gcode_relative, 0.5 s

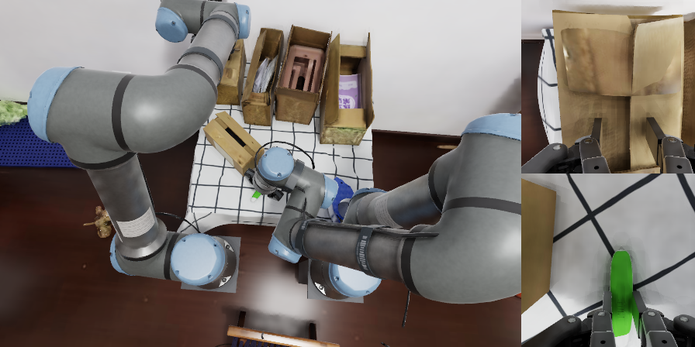R 237 54 18, 7 12 -99, -53 -84 -14, 19. L 647 212 140, 0 -25 -97, -1 -97 25, 41. Camera -32 36 966, 32 2 -95, 7 -100 0

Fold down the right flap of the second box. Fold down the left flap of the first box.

T1 G91 G1 X-0.1 Y-0.3 Z5.8 A0.0 B0.0 C0.0 S0.0
T2 G91 G1 X-0.1 Y-0.5 Z5.9 A0.0 B0.0 C0.0 S40.2
